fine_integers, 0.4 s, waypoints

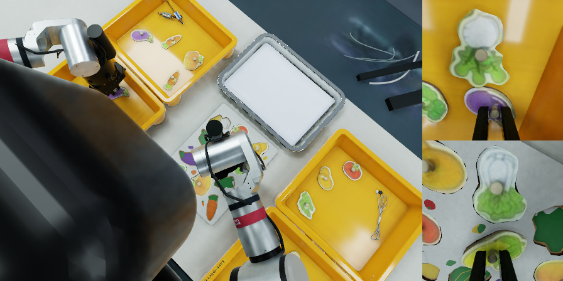R 291 -25 26, 10 6 -99, -90 -42 -11, 10. L 214 373 21, 0 0 -100, 99 14 0, 10. Camera 175 -91 855, 16 15 -98, 69 -72 0
29101,-2494,2601,-25682,16287,-796,979,21447,37297,2071,20525,23748,-19,971

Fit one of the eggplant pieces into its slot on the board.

29129,-2440,2318,-26253,16755,-253,0,21424,37289,3183,20523,23801,33,0
